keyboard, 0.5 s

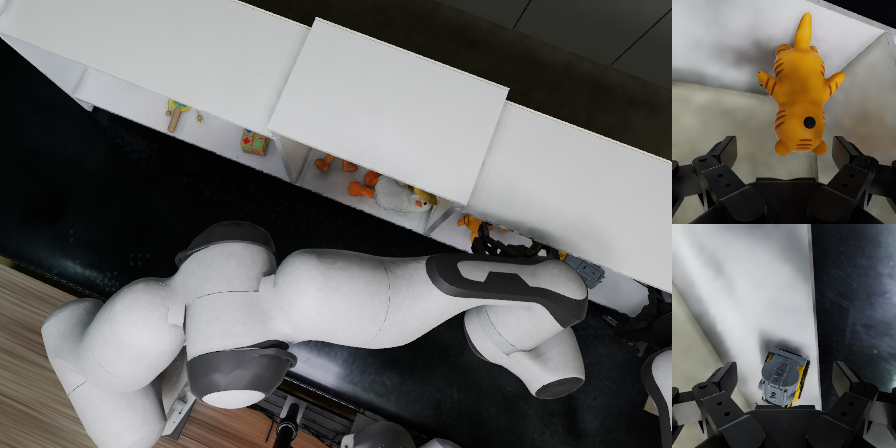R 554 1028 37, -24 82 52, -50 35 -79, 85. L 321 967 166, 1 59 81, -100 -2 3, 85. Camera 1197, 0 98 18, 100 0 0

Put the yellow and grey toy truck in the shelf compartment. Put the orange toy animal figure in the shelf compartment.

R> r1 x1 L> f1 w1 x1
